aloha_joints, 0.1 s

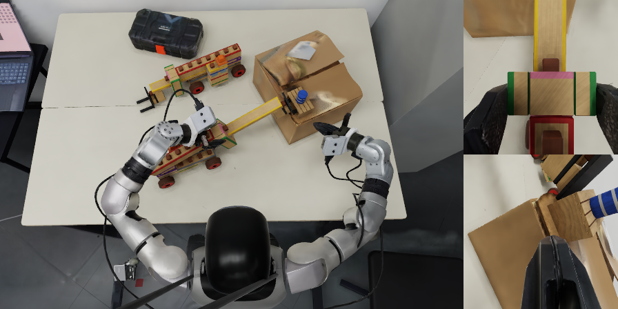R joints -53 -65 31 54 25 -53 58, 384 -237 177, 60 70 -39, 63 -10 77, 0. L joints -88 60 -55 7 -63 47 -41, 365 45 197, 30 -73 -61, -93 -37 0, 63. Camera 14 3 1034, 32 0 -95, -2 -100 -1
[-1.541, 1.047, -0.959, 0.129, -1.107, 0.820, -0.707, 0.77, -0.926, -1.137, 0.546, 0.946, 0.428, -0.929, 1.008, 0.00]

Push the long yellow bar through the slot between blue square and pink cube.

[-1.543, 1.046, -0.967, 0.130, -1.104, 0.825, -0.706, 0.28, -0.926, -1.137, 0.546, 0.946, 0.428, -0.929, 1.008, 0.00]
